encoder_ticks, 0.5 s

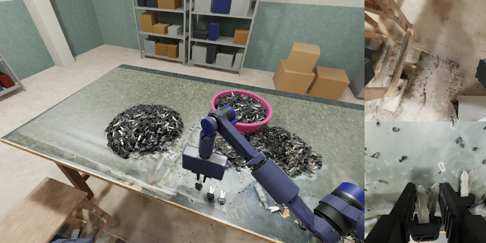R joints -20 96 51 -67 25 108 61, 577 -80 52, 0 -1 -100, -36 -93 1, 18. L joints 73 89 -78 -81 9 46 -17, 444 433 -233, 51 1 -86, 2 -100 0, 82. Base. Camera 217 0 669, 75 -1 -66, 0 -100 1
1825,3135,2634,1282,2333,3280,2739,18,2876,3060,1158,1123,2154,2568,1850,82,0,0,2048

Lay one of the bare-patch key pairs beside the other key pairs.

1808,3134,2624,1307,2332,3236,2702,4,2876,3060,1158,1123,2154,2568,1850,82,0,0,2048
